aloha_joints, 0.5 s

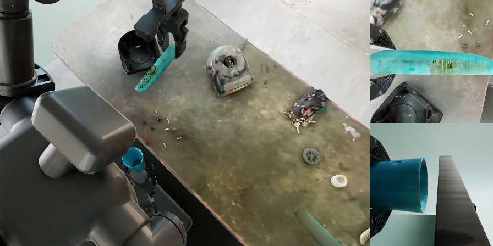R joints 29 -14 29 -72 10 -55 26, 120 76 -154, 44 90 -1, 90 -44 0, 67. L joints 27 178 5 -82 38 -64 -38, 429 156 173, -6 -2 -100, -21 98 0, 39. Camera 94 -235 845, 26 26 -93, 70 -71 0
[0.474, 3.111, 0.082, -1.427, 0.659, -1.116, -0.666, 0.38, 0.505, -0.242, 0.506, -1.259, 0.173, -0.961, 0.447, 0.65]

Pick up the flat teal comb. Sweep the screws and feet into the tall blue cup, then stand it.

[0.544, 3.116, 0.168, -1.437, 0.632, -1.028, -0.703, 0.00, 0.503, -0.242, 0.507, -1.258, 0.173, -0.962, 0.445, 0.25]
